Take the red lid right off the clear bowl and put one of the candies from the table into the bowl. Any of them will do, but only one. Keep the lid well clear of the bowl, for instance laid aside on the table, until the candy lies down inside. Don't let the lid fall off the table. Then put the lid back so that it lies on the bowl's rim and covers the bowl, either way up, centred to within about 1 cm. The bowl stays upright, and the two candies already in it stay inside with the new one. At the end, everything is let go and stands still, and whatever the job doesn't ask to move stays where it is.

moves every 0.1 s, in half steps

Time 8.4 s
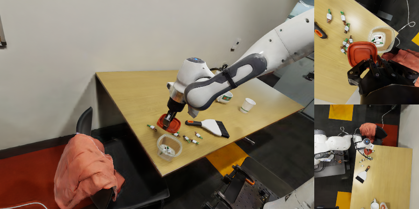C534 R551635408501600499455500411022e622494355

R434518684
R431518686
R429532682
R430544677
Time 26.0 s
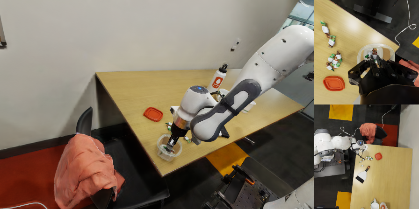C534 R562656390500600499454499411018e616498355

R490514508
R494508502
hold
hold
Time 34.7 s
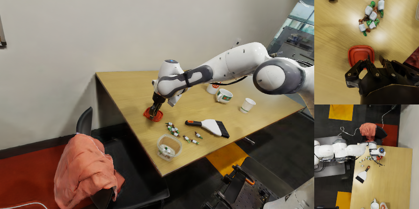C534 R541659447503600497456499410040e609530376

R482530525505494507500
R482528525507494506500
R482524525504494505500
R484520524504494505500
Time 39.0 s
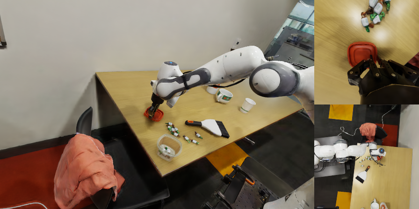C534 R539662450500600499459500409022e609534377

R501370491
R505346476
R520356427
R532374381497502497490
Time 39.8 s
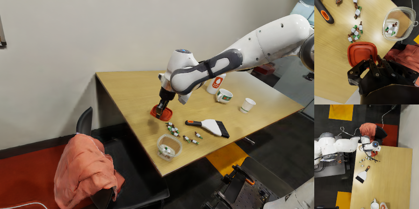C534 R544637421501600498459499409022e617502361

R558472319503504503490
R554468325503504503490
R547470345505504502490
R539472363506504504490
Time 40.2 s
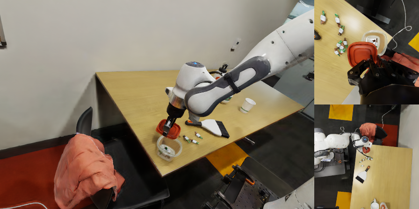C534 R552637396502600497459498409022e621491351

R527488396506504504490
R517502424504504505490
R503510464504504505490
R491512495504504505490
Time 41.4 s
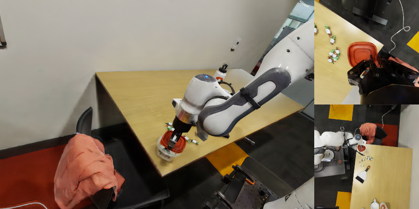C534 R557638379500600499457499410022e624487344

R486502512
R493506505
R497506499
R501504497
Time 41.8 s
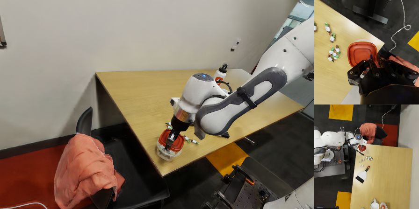C534 R555639381500600500456500410022e622487344

hold
R504498498
R504496500
R504496498
R504496498
R504496498
R502496499
R502496499
R502496499
R502496499
R502496499
R502496499
R502496499
hold
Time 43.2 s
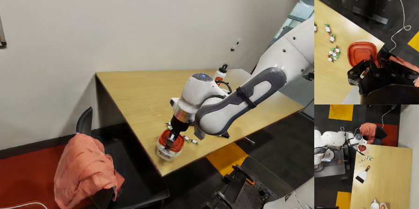C534 R555639380501600499456500410022e622487344

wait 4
R502510499
R501516497
R501518497
R500524500
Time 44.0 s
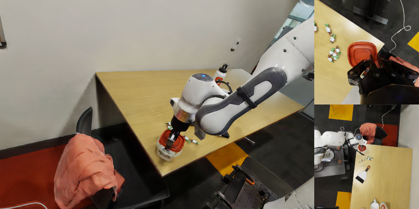C534 R556639380501600499457500410022e622487344

R498530501
R496534502
R494532502
R491530504
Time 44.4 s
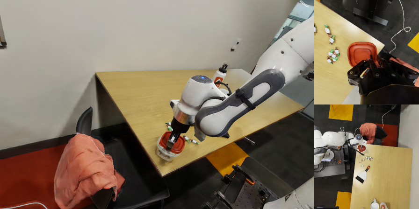C534 R557641380502600499457500410022e622488345

R489528505
R488524507
R488522507
R486520508
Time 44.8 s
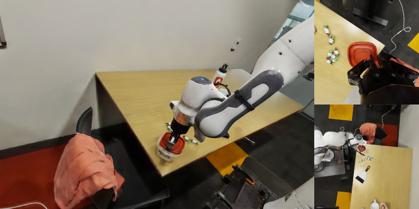C534 R557642379502600498457500410022e621489345

R486518508
R485518506
R487516505
R491512504
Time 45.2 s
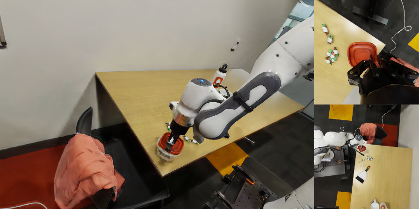C534 R556644380501600499457500410022e620490346

R493506503
R497502503
hold
hold
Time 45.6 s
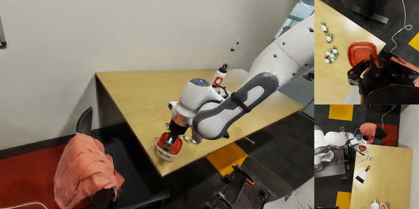C534 R555644380500600500456500410022e619490346

hold
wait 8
R502500499500498500518
R502500499500498500518
R502500499500500500518
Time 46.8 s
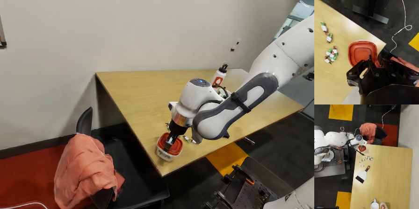C534 R555644381500600499456500410033e619490347

R501500497500500500511
R497496499
R497494499
R497494499
R497494499
R497494499
R497494499
R497494499
R497494499
R499480498
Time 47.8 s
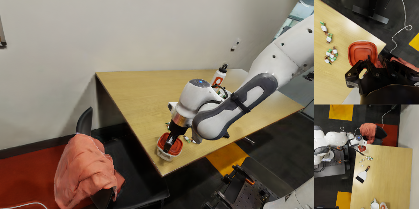C534 R555644381500600500457500410040e619490346

R499466498
R501440497
R507418495
R510404492
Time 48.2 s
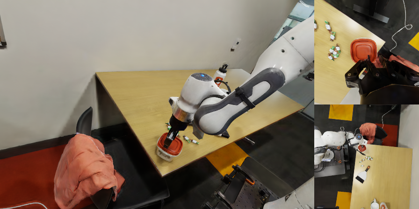C534 R554637382500600501457501410040e623487344

R513398488
R516414487
R517432484
R520462485
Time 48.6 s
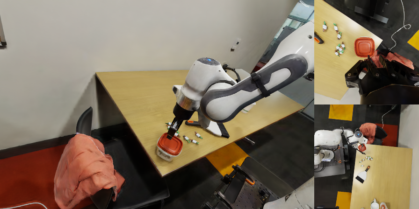C534 R553624382500600502456502410040e630482339

R520484485
R518498486494498500500
R516502487494498500500
R514502488494498500500
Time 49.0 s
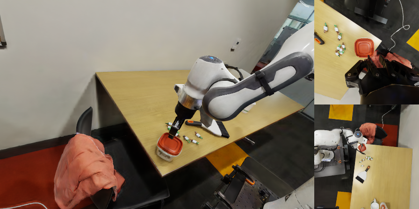C534 R554623381500600501456501410040e631481338

R512500493
R509498496
R504496498
hold
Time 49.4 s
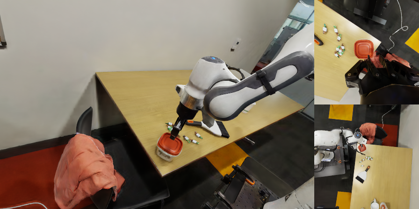C534 R555623380500600499457499410040e632480337

hold
hold
hold
hold
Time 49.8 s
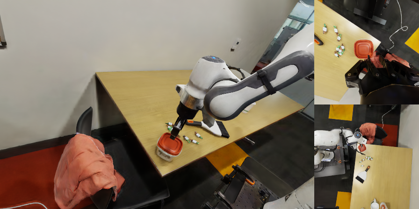C534 R555623380500600499457499410040e632480337

hold
hold
hold
hold
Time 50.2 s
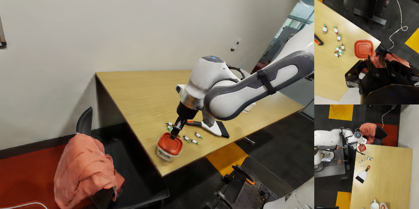C534 R555623380500600499457499410040e632480337

hold
hold
hold
hold
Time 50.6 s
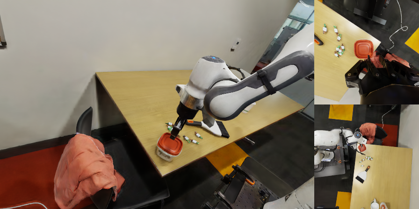C534 R555623380500600499457499410040e632480337

done
